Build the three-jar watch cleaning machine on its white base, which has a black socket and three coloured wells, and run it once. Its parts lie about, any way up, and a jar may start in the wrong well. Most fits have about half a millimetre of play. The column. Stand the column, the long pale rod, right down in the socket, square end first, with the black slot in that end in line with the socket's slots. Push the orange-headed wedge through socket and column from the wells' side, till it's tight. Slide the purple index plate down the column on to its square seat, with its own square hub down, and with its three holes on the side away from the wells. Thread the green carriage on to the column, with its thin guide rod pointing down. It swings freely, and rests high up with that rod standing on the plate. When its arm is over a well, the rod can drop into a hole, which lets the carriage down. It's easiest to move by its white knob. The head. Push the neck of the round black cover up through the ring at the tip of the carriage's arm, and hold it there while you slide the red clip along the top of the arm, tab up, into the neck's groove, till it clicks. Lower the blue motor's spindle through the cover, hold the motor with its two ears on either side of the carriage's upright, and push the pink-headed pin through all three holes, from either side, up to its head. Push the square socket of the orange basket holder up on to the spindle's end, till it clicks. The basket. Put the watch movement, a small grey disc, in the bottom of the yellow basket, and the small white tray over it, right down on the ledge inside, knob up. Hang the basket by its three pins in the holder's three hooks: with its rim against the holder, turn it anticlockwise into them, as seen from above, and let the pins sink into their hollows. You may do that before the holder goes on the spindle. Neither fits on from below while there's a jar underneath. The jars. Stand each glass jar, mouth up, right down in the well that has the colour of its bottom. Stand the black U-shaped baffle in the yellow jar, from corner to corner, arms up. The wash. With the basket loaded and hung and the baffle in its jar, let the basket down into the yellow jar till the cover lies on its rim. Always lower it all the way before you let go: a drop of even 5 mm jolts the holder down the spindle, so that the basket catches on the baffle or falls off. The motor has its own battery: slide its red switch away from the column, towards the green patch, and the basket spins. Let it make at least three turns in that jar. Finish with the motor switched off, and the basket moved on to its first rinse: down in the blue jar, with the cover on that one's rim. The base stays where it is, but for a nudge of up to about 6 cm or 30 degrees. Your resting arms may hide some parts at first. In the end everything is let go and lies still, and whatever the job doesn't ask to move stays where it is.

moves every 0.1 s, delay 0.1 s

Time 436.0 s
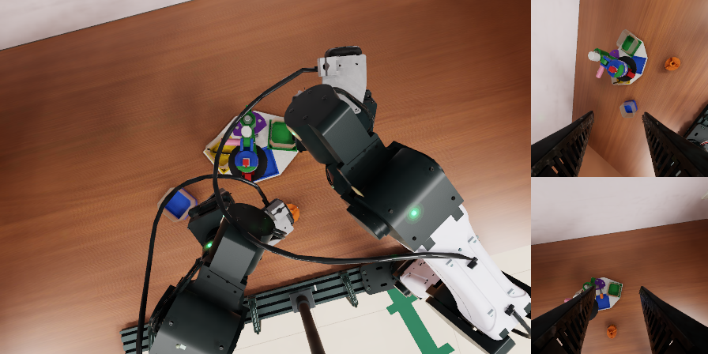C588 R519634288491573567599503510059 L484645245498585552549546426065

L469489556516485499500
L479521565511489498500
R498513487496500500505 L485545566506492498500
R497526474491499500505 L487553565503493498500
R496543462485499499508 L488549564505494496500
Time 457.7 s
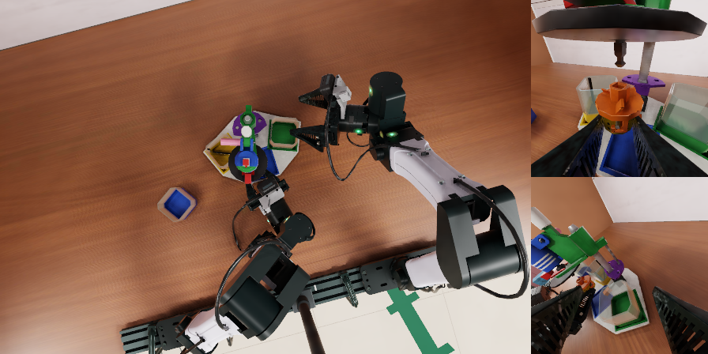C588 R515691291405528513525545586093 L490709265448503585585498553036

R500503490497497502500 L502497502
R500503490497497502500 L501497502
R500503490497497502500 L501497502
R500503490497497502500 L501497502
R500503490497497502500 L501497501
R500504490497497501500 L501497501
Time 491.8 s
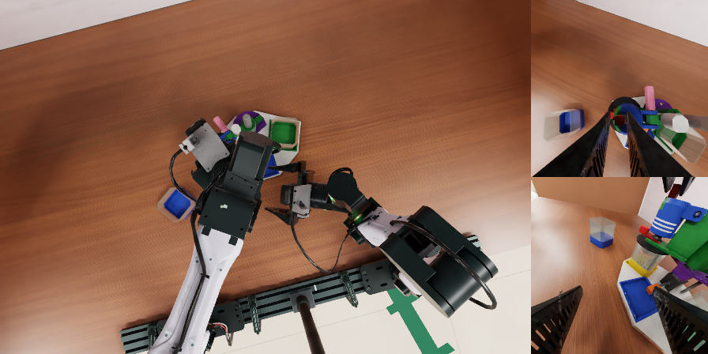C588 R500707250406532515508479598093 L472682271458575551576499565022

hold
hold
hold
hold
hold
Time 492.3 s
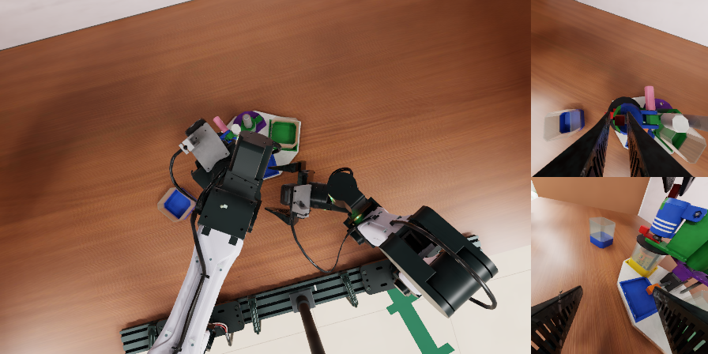C588 R500707250406532515508479598093 L472682271458575551576499565022

hold
hold
hold
hold
hold
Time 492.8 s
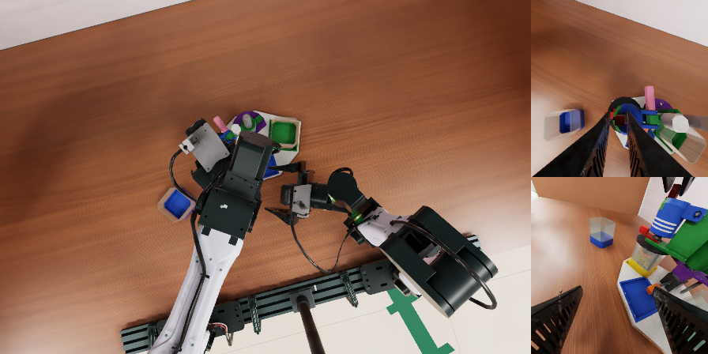C588 R500707250406532515508479598093 L472682271458575551576499565022

hold
hold
hold
hold
hold
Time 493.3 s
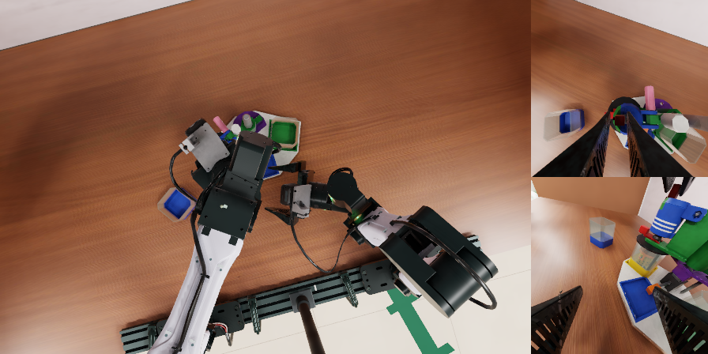C588 R500707250406532515508479598093 L472682271458575551576499565022

hold
hold
hold
hold
hold
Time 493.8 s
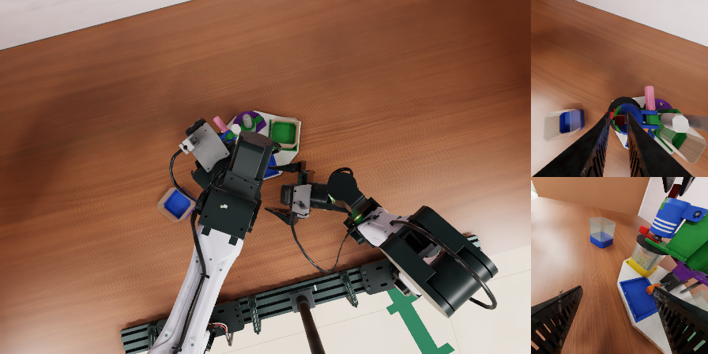C588 R500707250406532515508479598093 L472682271458575551576499565022

hold
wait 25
L505494505502500500500
L510488511504499499500
L513490512503498500500
L511500511
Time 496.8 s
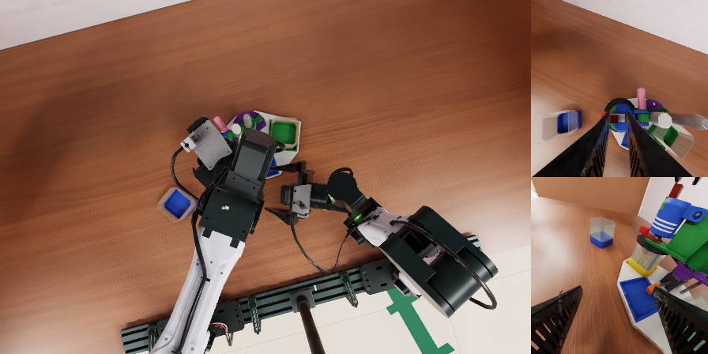C588 R500707250406532515508479598093 L474677273460574554577496564022

L509511509498497502500
L507515508497497502500
L504513505498498502500
L501511504
L494512496498499501500
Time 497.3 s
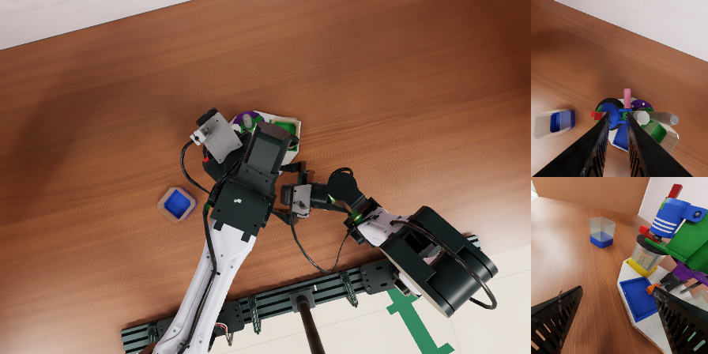C588 R500707250406532515508479598093 L478676275460573554577495564022

L488512490
L486512488
L486508487
L489512493497500501500
L490521496494500502500
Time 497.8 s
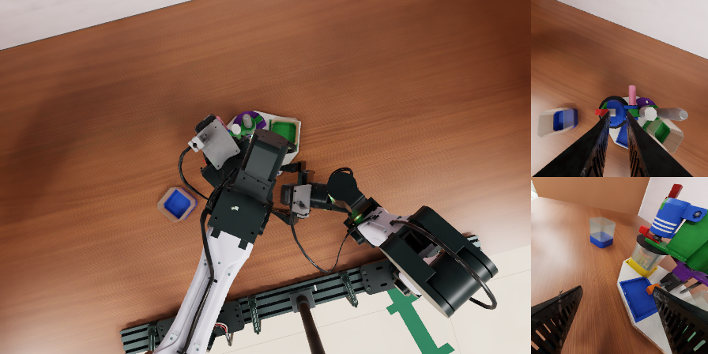C588 R500707250406532515508479598093 L477676273460573555577495564022

L491522498494499502500
L492520498495499502500
L492520498495499502500
L492520498495499502500
L492520498495499502500
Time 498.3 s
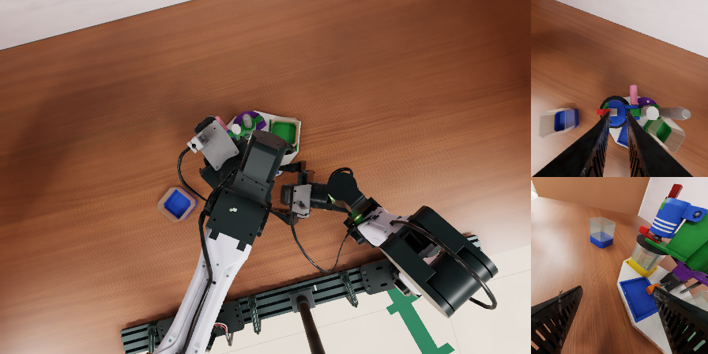C588 R500707250406532515508479598093 L477677272460574555577495563022

L492519498495499501500
L492519498495499501500
L492519498495498501500
L492519498495498502500
L492518498495498502500
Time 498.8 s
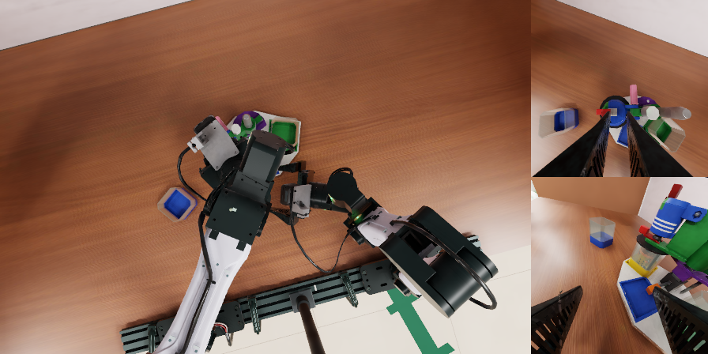C588 R500707250406532515508479598093 L477677272460574555578495563022

L492519498495498502500
L492519498495498502500
L492519498495498502500
L492519498495498502500
L500500500500500500500
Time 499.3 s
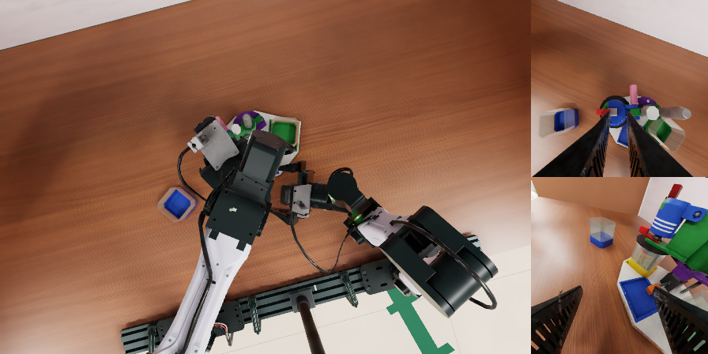C588 R500707250406532515508479597093 L477677272460574554578495563022

L500500500
hold
hold
hold
hold
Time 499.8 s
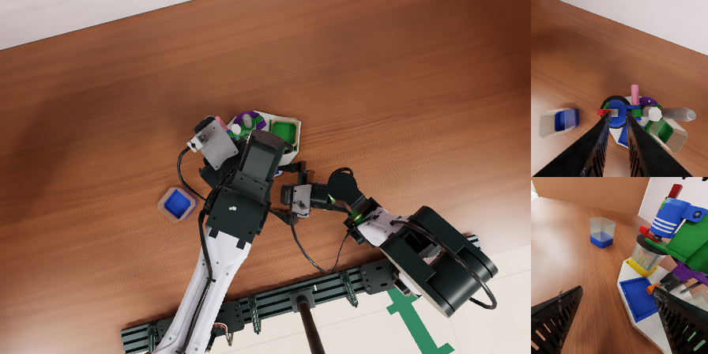C588 R500707250406532515508479597093 L476678272460574554577496563022

hold
hold
hold
hold
hold
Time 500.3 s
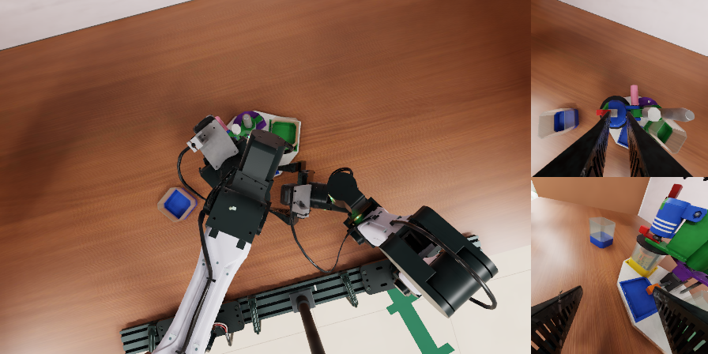C588 R500707250406532515508479597093 L476678273460574554577496563022

hold
hold
hold
hold
hold
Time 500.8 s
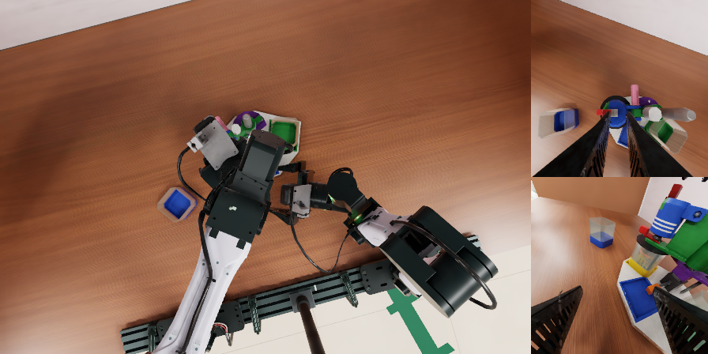C588 R500707250406532515508479597093 L476678272460574554577496563022

hold
hold
hold
L495497497
L489495493501499499500
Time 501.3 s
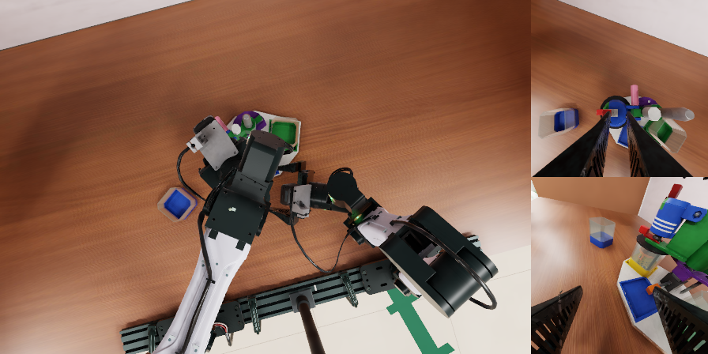C588 R500707250406532515508479597093 L476677272460574554578495563022

L485497492500499499500
L482502493499498499500
L482508494497498500500
L484511494496498500500
L489507496
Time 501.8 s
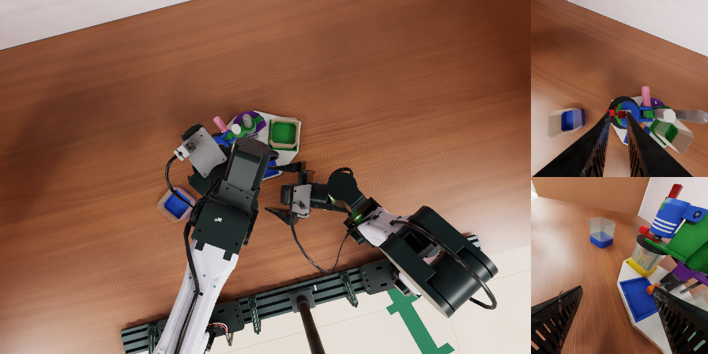C588 R500707250406532515508479597093 L471677269460575553577495564022

L494502498
L502499507500499501500
L507499514501498501500
L511498517
L512501518
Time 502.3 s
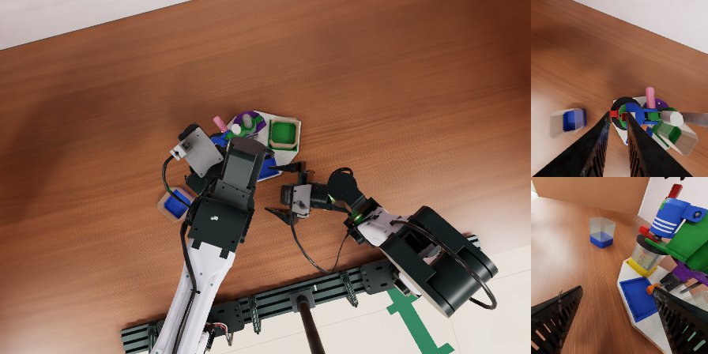C588 R500707250406532515508479597093 L470678270460575553576495565022

L514502515
L515502515
L514502514
L513502514
L509502510
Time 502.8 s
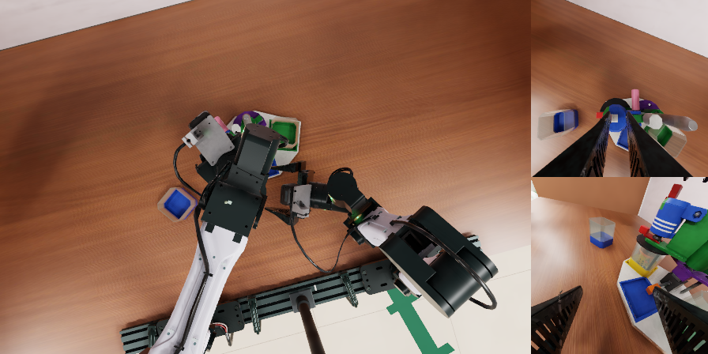C588 R500707250406532515508479597093 L475678274460575553576495565022

L505503508
L498503499499499501500
L492504493
L490503491
L490500490
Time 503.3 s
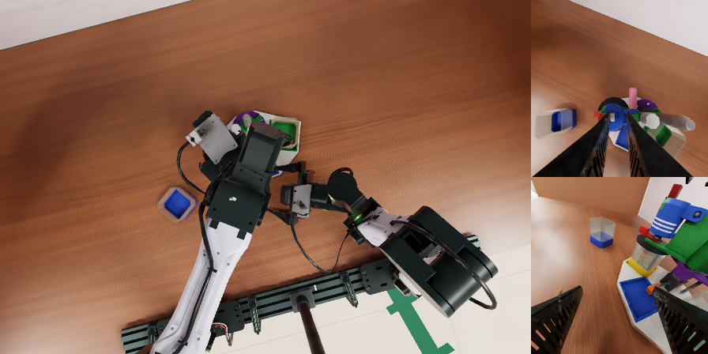C588 R500707250406532515508479597093 L476678274460575552576495565022

L492505495498500501500
L494513499496500501500
L495513501496500501500
L496511501496499501500
L496511501497499501500
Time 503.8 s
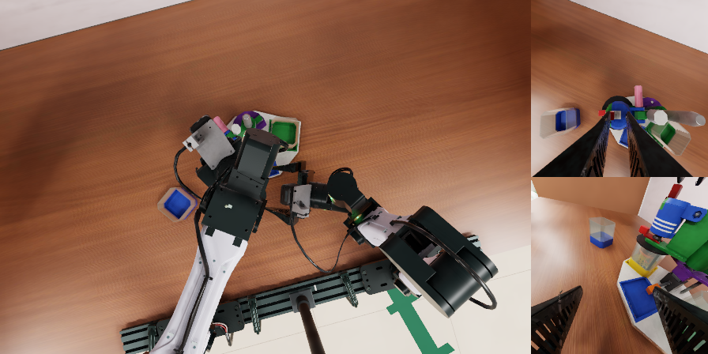C588 R500707250406532515508479597093 L475679272460575552577496564022

L497511501497499501500
L496511501497499501500
L496511501496499501500
L496511501496499501500
L496511501497499501500
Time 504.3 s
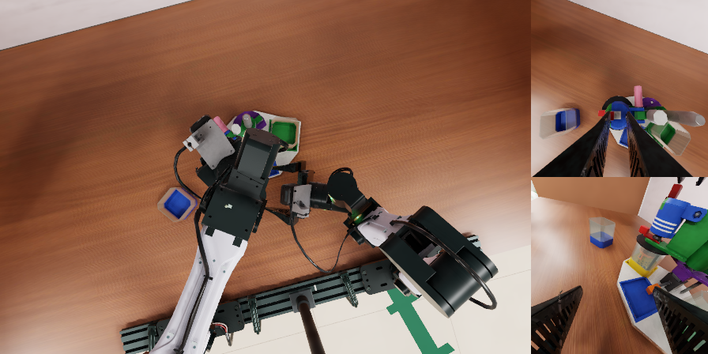C588 R500707250406532515508479597093 L475679272460575553577496564022

L496511501497499501500
L496511500496499501500
L496511500496499501500
L496511500496499501500
L496511500496499501500
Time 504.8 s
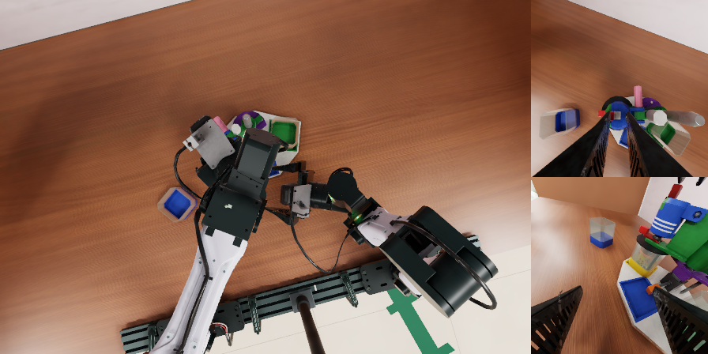C588 R500707250406532515508479597093 L475679272460575553577496564022

L496511500496499501500
L496511500496498501500
L497510500497499501500
L498510500497499501500
L497510500497499501500
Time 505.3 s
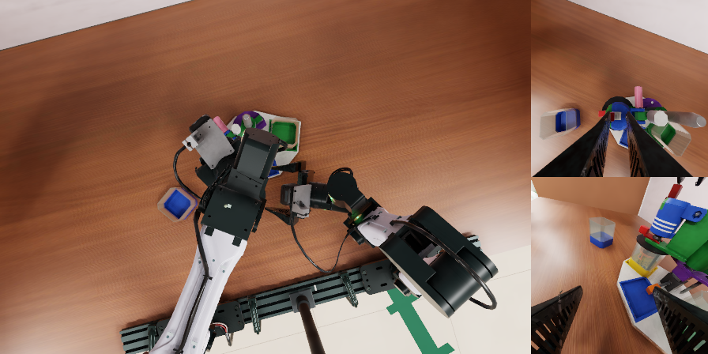C588 R500707250406532515508479597093 L475679272460575553577496564022

L498510500497499501500
L498510500497499501500
L498510500497499501500
L498510500497499501500
L498510500497499501500
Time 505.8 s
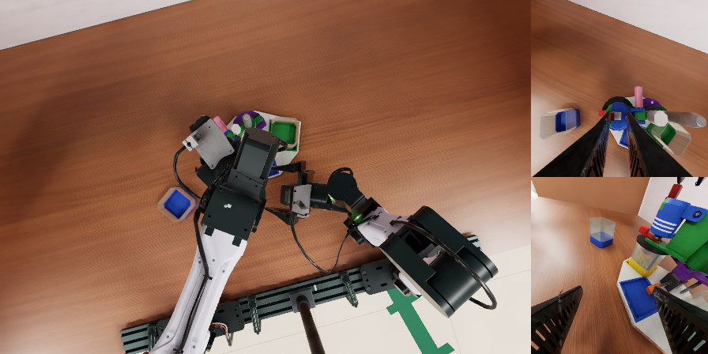C588 R500707250406532515508479597093 L475679272460575553577496564022

L498510500497499501500
L498510500497499500500
L499510500497499500500
L500509500497500500500
L505508505497499500500
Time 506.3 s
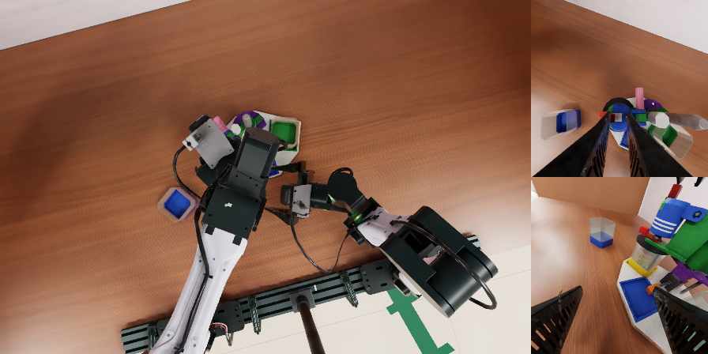C588 R500707250406532515508479597093 L474679273459575552577497564022

L510506511498498500500
L515507513
L519507511
L517505506499501497500
L516502502499502496500
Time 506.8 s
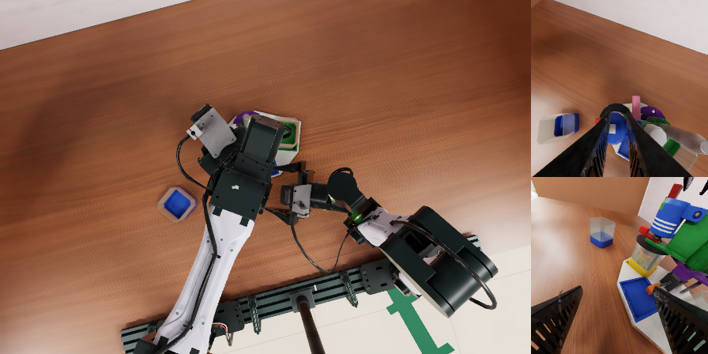C588 R500707250406532515508479597093 L474680277453573550574501567022

L512502495499503495500
L507503489499504494500
L503504486498503494500
L501504484497504495500
L501506486497504495500
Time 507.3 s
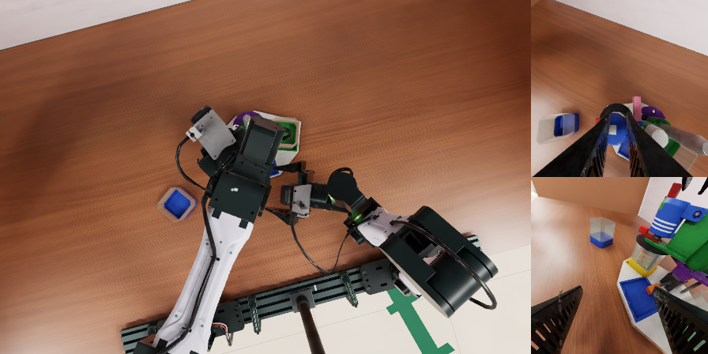C588 R500707250406532515508479597093 L473680276454573551574500567022

L501507486496504496500
L504506488496503496500
L506506490496503496500
L507506492497503496500
L507506492497503496500
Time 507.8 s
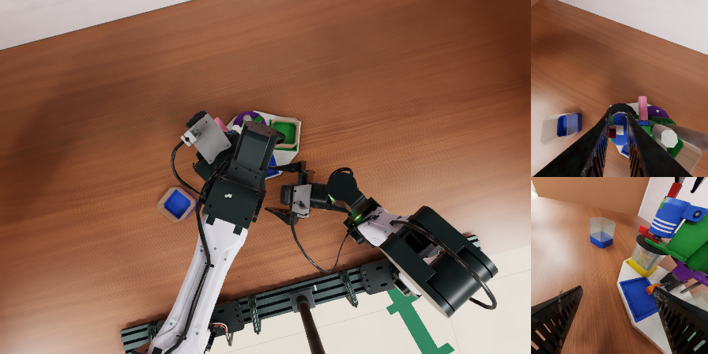C588 R500707250406532515508479597093 L472680275454573551574500567022

L506506492497503496500
L506506491496503496500
L506506491496503496500
L507506492497503496500
L507506492497503496500
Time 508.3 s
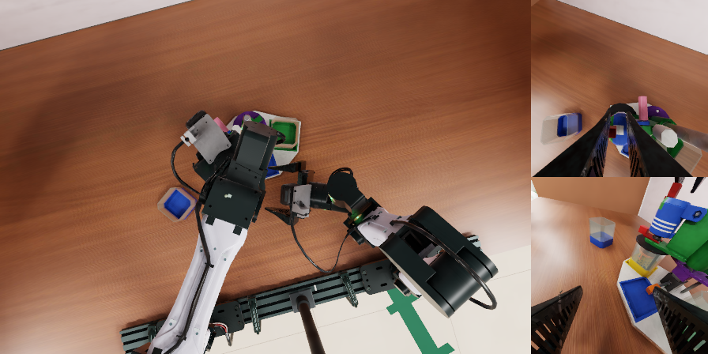C588 R500707250406532515508479597093 L472680275454573551574500567022

L507506491497503496500
L507506491496503496500
L507506491496503496500
L507506492497503496500
L507506492497503496500
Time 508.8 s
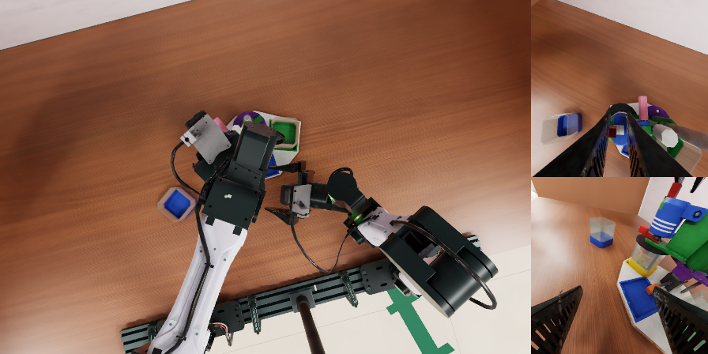C588 R500707250406532515508479597093 L472680274454573551574500567022

L507506492497503496500
L507506492496503496500
L507506491496503496500
L507506492497503496500
L507506492497503496500
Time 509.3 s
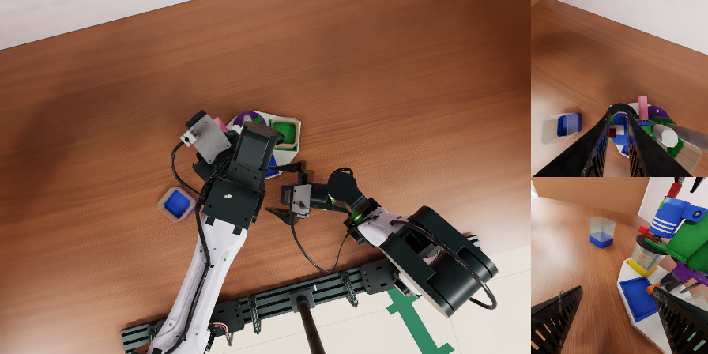C588 R500707250406532515508479597093 L472680274454573551574500567022

L507506492497503496500
L507506492496503496500
L507506492496503496500
L507506492497503496500
L507506492497503496500
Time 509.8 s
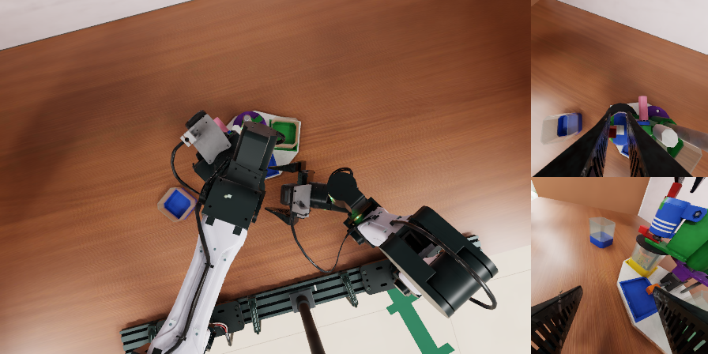C588 R500707250406532515508479597093 L472680274454573551574500567022

L507506492497503496500
L507506492496503496500
L507506492496503496500
L507506492497503496500
L507506492497503496500
